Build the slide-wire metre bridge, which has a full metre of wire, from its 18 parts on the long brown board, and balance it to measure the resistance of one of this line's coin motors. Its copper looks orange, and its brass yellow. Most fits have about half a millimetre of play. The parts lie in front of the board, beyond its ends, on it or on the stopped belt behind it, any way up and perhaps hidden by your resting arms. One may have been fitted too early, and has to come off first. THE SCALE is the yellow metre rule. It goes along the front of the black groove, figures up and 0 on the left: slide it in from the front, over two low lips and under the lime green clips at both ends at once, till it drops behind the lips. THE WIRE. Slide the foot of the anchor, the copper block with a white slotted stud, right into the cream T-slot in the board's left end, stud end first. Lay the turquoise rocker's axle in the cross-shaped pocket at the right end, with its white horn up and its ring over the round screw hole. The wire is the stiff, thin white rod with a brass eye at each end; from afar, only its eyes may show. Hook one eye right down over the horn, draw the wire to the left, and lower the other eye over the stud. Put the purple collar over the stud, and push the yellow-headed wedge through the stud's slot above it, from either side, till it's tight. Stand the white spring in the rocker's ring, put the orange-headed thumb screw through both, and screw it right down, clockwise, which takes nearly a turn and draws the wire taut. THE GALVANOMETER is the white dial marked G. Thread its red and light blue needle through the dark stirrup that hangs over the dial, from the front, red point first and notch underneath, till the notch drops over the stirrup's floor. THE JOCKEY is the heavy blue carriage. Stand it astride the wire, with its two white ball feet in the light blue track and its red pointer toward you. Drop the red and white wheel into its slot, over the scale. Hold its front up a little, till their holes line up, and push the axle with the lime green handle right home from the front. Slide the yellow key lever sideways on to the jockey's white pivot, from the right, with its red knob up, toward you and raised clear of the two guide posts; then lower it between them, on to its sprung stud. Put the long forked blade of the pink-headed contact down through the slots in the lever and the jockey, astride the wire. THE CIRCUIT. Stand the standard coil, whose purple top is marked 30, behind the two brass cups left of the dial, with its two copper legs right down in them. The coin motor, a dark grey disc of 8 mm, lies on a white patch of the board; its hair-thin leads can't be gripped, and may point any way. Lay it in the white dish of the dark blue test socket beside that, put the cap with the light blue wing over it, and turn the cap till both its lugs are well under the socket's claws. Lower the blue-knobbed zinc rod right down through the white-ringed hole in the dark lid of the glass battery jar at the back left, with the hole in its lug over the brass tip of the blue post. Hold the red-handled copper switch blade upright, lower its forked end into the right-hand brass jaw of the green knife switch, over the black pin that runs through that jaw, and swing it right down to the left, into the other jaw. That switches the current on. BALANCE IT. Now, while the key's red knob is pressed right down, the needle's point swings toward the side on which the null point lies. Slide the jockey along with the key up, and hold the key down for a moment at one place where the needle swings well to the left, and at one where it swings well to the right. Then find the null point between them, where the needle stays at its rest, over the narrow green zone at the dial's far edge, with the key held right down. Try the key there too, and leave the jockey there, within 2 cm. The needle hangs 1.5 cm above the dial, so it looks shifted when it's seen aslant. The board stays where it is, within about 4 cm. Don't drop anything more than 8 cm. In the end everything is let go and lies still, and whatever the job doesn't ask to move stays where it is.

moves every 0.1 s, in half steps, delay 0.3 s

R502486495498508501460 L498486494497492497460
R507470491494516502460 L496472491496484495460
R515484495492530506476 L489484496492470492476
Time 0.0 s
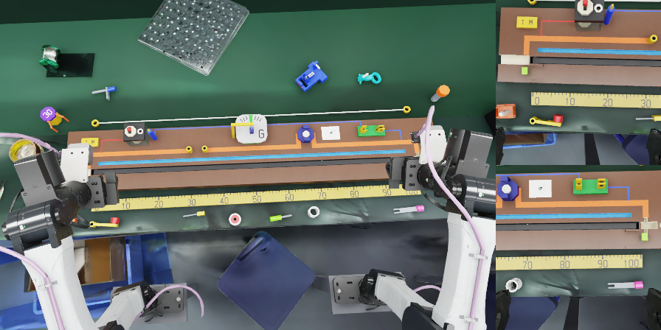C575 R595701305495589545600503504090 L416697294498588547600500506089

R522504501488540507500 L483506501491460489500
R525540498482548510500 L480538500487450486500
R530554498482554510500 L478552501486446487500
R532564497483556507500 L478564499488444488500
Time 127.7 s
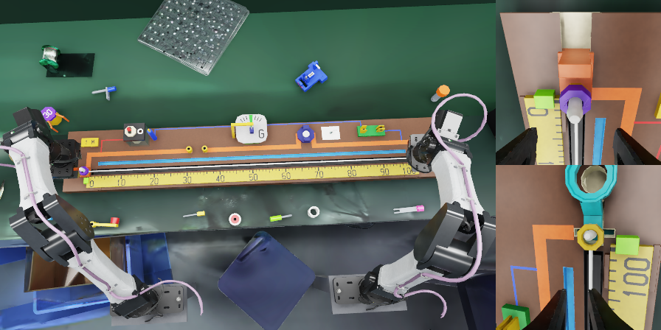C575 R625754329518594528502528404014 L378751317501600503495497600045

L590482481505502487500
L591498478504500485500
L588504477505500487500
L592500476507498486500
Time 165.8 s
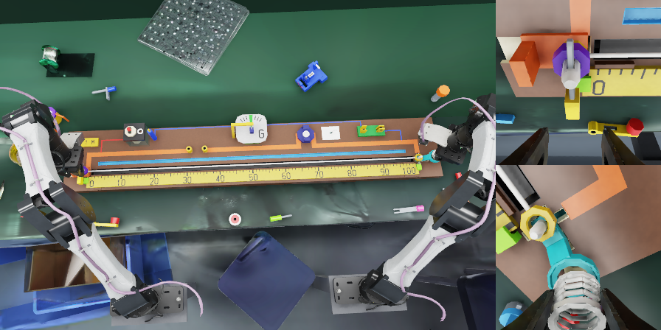C575 R645758330502600499547500588030 L378750310504596472600497504033

R502514499
R500510500
R501504502
hold
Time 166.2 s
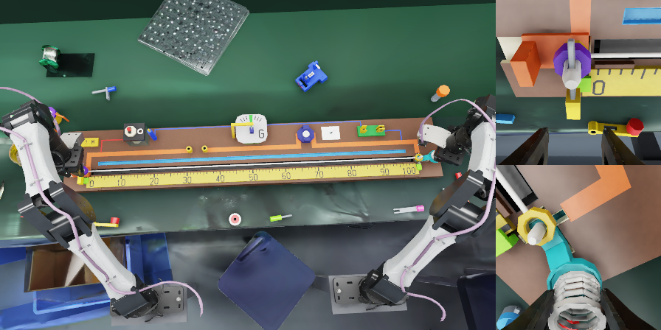C575 R646760330502600499547500588030 L378750310504596472600497504033

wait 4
R501500502500500500524
R501496502502500499524
R501494502502500499521
R500490500
R495480498
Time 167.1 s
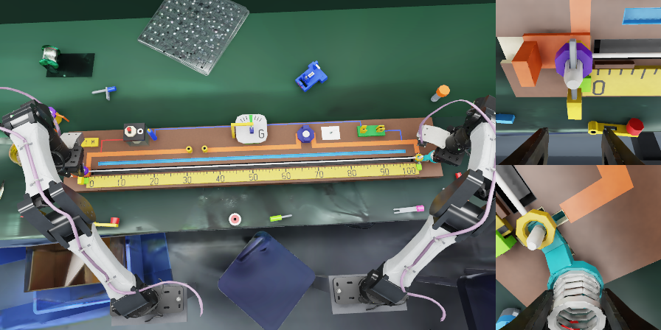C575 R646761330502600499547500588041 L378750310504596472600497504033

R491468495
R493444499
R494420501
R497422503
R496444500
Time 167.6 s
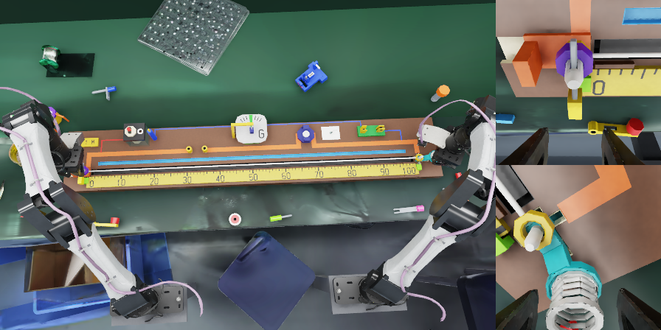C575 R646761330502600499547500588052 L378750310504596472600497504033

R489470490
R490476491
R491474495
R494474496
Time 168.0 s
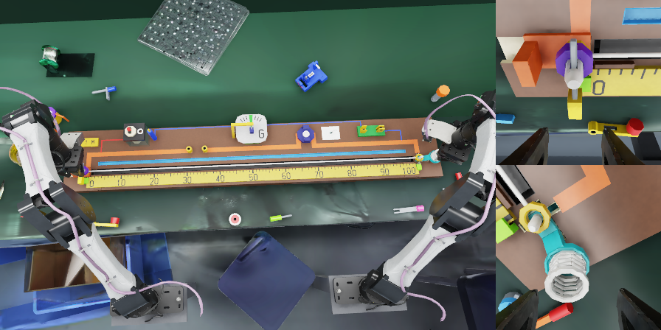C575 R646754331502600500547499588052 L378750310504596472600497504033

R496476500
R499476503
R502478504
R502480504
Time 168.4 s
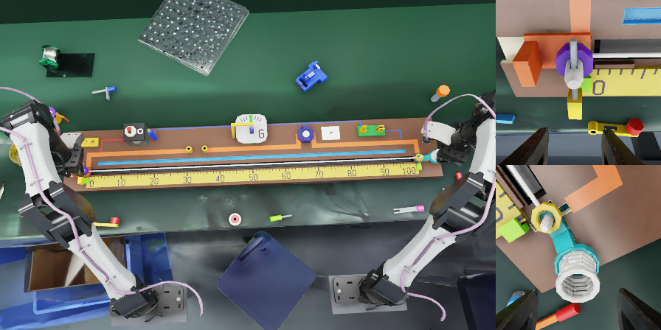C575 R645754330501600498547501588052 L378750310504596472600497504033

R501486502
R501492502
hold
R500504500
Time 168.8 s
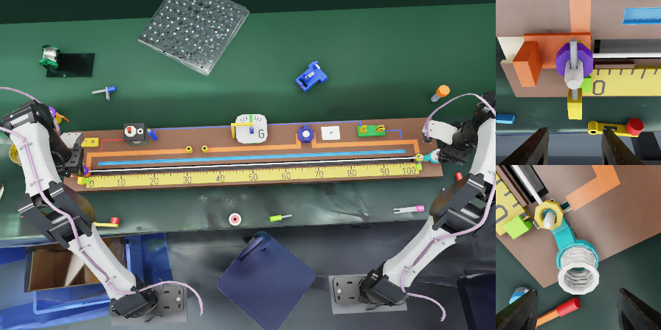C575 R645752330501600499547500588052 L378750310504596472600497504033

R500504500
R500504500
R500504500
R500504500
R499504503
R500504500
R500504500
R500504500
R498504501
R498468501503504501500
R498432501507510501500
R503418518516524502500
R503420533521534504500
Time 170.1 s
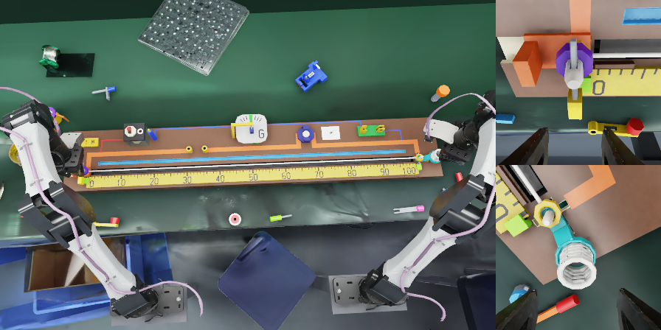C575 R646751330502600500547499588052 L378750310504596472600497504033

R502442540525540507500
R505462546525544509500
R505486548525546513500
R509494555527546512500
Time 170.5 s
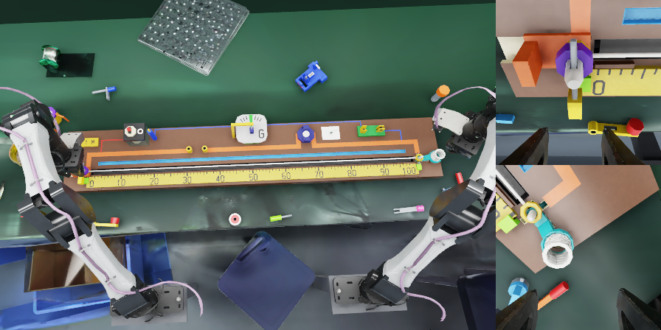C575 R647739335505599509556490582052 L378750310504596472600497504033

R514498564532546513500
R516500567534546514500
R517502571535546515500
R518504573536546517500
